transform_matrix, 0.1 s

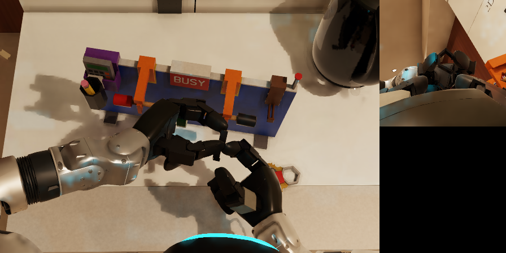R 263 -13 198, 29 63 72, 94 -6 -32, 34, tips -30 62 127, -28 104 123, -56 44 54. L 281 -2 237, -10 -99 -7, 93 -7 -35, 21, tips 6 72 130, 3 100 133, 43 41 59. Camera 16 30 871, 40 2 -92, 10 -100 2
right matrix: 0.164 0.944 0.286 0.263 -0.775 -0.056 0.629 -0.013 0.610 -0.325 0.723 0.198; gripper: 0.034; thumb: -0.030 0.062 0.127; index: -0.028 0.104 0.123; middle: -0.056 0.044 0.054
left matrix: -0.346 0.932 -0.103 0.281 0.102 -0.071 -0.992 -0.002 -0.933 -0.354 -0.071 0.237; gripper: 0.021; thumb: 0.006 0.072 0.130; index: 0.003 0.100 0.133; middle: 0.043 0.041 0.059

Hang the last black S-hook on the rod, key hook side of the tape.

right matrix: 0.134 0.952 0.277 0.268 -0.773 -0.075 0.630 -0.008 0.621 -0.298 0.725 0.199; gripper: 0.041; index: -0.028 0.105 0.123
left gripper: 0.005
